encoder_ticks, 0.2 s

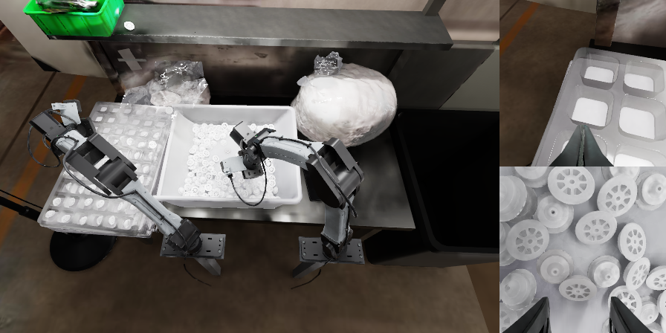R joints 46 108 74 -43 -6 -64, 260 66 52, 8 23 -97, 93 33 15, 39. L joints 57 126 97 -9 40 26, 406 655 139, 86 15 -49, 19 -98 2, 0. Camera -178 38 901, 48 1 -88, 4 -100 0
2577,3280,2894,1558,1978,1324,39,2698,3484,3148,1941,2498,2342,0

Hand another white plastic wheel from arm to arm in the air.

2574,3290,2883,1572,1978,1321,40,2698,3484,3148,1941,2498,2342,0
